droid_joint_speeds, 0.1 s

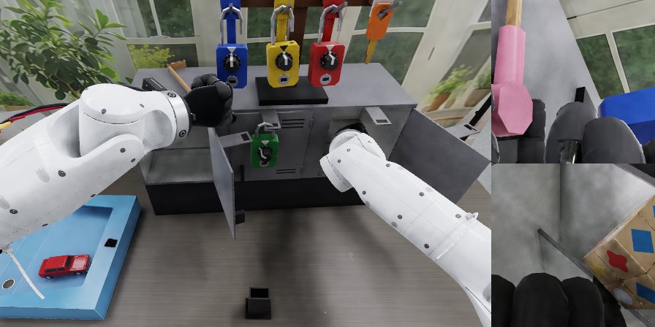R joints -43 -58 37 -75 -83 18 47, 644 -284 189, 16 -32 -93, -92 28 -26, 50, tips -47 -122 202, -32 -176 200, -16 -120 109, -5 -119 103, 9 -115 89. L joints 39 -49 -39 -107 125 -35 -2, 581 72 378, 80 38 -47, 46 -89 5, 29, tips -35 152 179, -20 180 176, -9 140 101, 4 137 77, 16 137 66. Camera 78 -9 697, 73 0 -69, 0 -100 0

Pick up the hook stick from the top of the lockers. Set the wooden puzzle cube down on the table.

[-0.01, 0.00, 0.00, -0.01, 0.00, 0.02, 0.00, 0.52, 0.000, 0.000, 0.000, 0.000, 0.000, 0.000, 0.000, 0.000, 0.000, 0.000, 0.000, 0.000, 0.000, 0.000, 0.000, 0.00, 0.00, 0.00, 0.00, 0.00, 0.00, 0.00, 1.00, 0.000, 0.000, 0.000, 0.000, 0.000, 0.000, 0.000, 0.000, 0.000, 0.000, 0.000, 0.000, 0.000, 0.000, 0.000]
